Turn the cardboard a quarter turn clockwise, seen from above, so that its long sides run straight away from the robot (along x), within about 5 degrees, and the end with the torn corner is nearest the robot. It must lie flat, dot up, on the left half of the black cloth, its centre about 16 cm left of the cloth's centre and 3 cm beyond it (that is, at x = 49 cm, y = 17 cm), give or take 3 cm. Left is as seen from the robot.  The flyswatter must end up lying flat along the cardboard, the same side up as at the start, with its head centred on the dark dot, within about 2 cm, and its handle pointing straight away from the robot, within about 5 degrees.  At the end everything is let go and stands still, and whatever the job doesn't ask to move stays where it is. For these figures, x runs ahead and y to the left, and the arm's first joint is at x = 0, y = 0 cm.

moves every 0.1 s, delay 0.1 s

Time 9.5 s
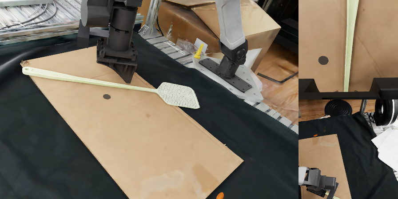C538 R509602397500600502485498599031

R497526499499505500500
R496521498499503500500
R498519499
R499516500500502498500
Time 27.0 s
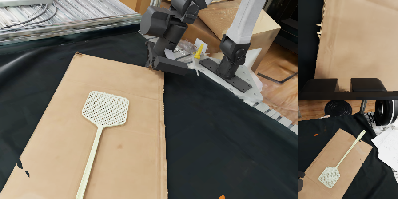C538 R524609430482598509404484478000

R518500494499509498500
R513500497499506497500
R510500498500504497500
R508500498500503498500
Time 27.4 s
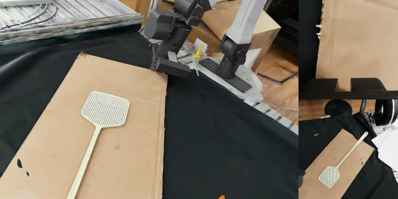C538 R528609428483598510402484487000

R507500497
R506500497
R505500497
R503500498
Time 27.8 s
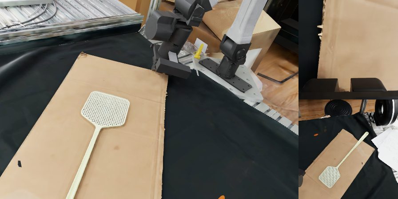C538 R529609428484598510402485489000

R502500499
hold
hold
hold
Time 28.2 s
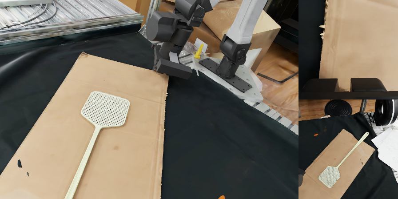C538 R530609427485598510402486489000

hold
R498499499
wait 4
R497491501499501501500
R495482503499502501500
R478473502496512504500
R461468500494522507500
R443474499490534510500
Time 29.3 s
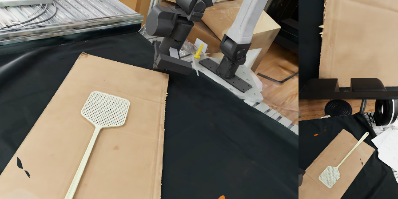C538 R527604427484598509401484494000

R438487500489541508500
R439500501487545506500
R440504501485547505500
R440503501483548506500
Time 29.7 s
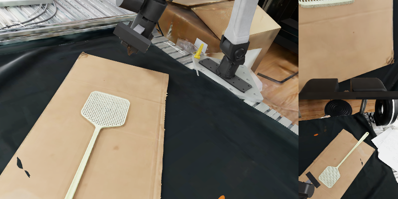C538 R505598425474597505409474533000

R438502501482548507500
R438504501480548506500
R439506500479548505500
R443509500478546503500
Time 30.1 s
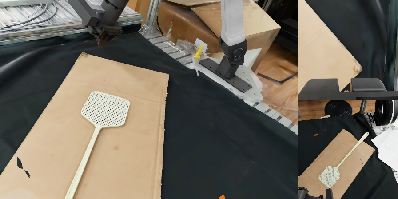C538 R482596424465594501437476574000

R447511500479544502500
R455513501480539500500
R461514501481535499500
R472518502484530497500
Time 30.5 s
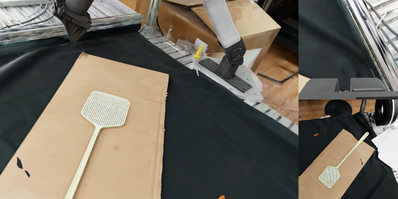C538 R464596423458591497469489595000

R478520503486525496500
R494525503491518493500
R505529504495511492500
R516529505498507491500
